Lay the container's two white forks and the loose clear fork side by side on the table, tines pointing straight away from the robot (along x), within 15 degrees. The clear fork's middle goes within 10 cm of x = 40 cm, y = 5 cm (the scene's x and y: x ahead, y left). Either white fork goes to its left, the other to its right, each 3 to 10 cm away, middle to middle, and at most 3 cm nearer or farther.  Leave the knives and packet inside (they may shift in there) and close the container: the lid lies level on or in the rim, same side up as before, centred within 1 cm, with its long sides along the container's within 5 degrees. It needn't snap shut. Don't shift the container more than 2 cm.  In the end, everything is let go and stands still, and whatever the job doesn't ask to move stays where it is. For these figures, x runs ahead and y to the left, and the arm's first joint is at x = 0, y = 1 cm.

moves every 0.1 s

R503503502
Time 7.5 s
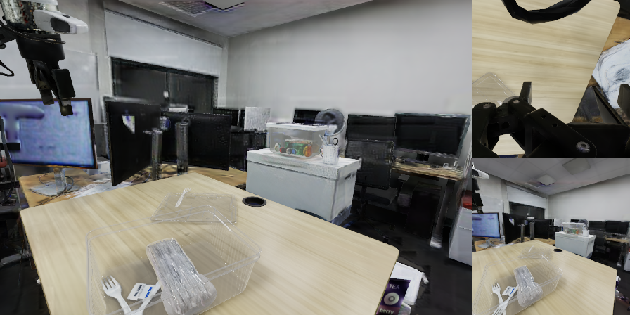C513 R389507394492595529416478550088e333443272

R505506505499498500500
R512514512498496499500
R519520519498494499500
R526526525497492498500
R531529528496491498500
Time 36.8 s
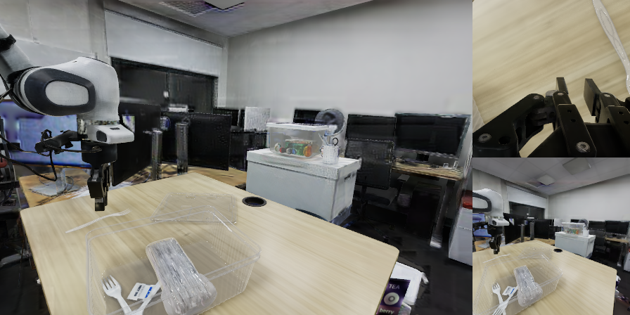C513 R413565390495600499471500596024e360428314

R514477467498527503500
R514478467499527503500
R514478468499527504500
R514478468499527504500
R514479468499527504500
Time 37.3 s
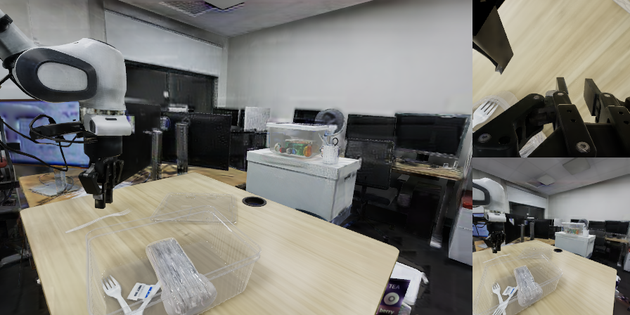C513 R421558380492600501506500600024e356428307

R515480470500527504500
R516482470500527504500
R516485471500527504500
R516488471500528505500
R517491471501528505500
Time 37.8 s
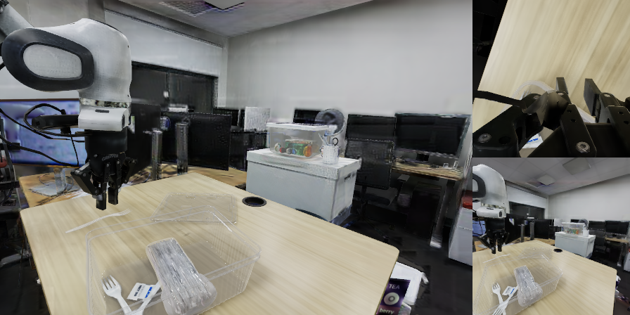C513 R429554369491600504539499592024e352429303

R517494471501528505500
R517495472502528505500
R517496473502528505500
R518496473502528505500
R520497474503527504500
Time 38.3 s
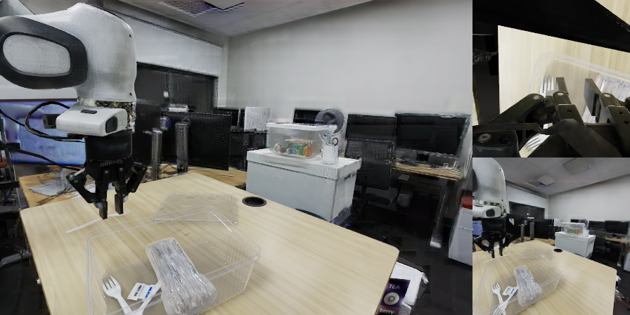C513 R437553358491599510569499573024e352429302

R521498474503527504500
R522499474503528504500
R523501474503528503500
R525502475503528503500
R526502475503528502500
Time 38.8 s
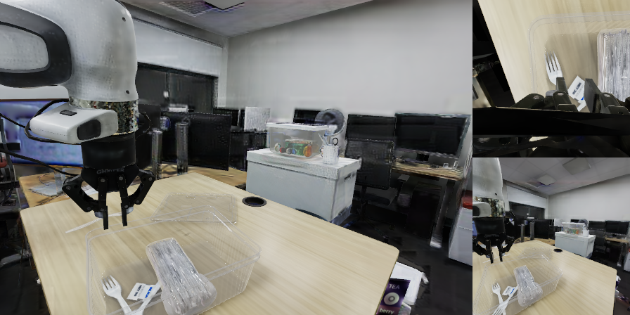C513 R445552347492598516589500545024e352429302

R527503475503528502500
R527503475503528502500
R527503475503528501500
R526507476503528501500
R524509479502527501500
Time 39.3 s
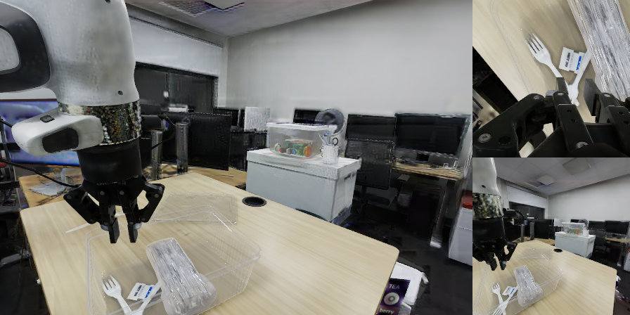C513 R454553337498598521599499511024e354429304

R517509486502520501500
R514512490502518501500
R512513493502516501500
R510513493502515501500
R508513493501513500500
